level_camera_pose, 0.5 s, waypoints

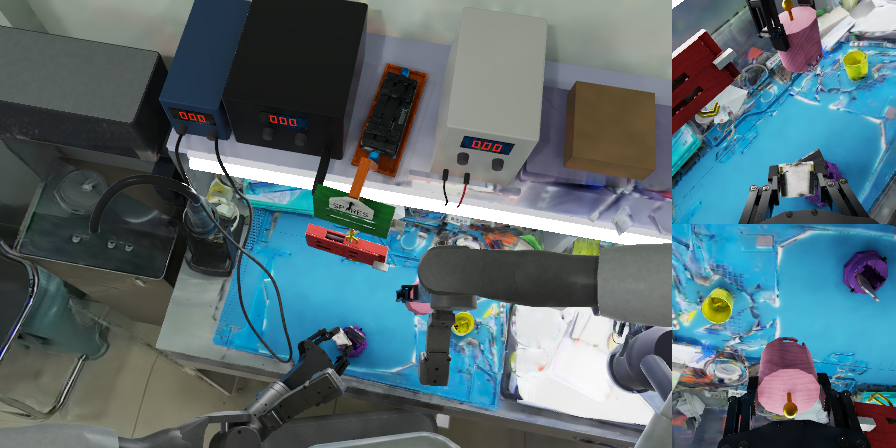R 149 946 239, 0 99 15, -100 0 2, 55. L 7 1012 177, 64 37 67, 57 36 -74, 33. Camera 1163, 0 93 37, 100 0 0
R537737310500599515400500502055 L502753294564537567557536426033

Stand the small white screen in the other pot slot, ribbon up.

R537737310500599515400500502045 L506758295562505578574527439023
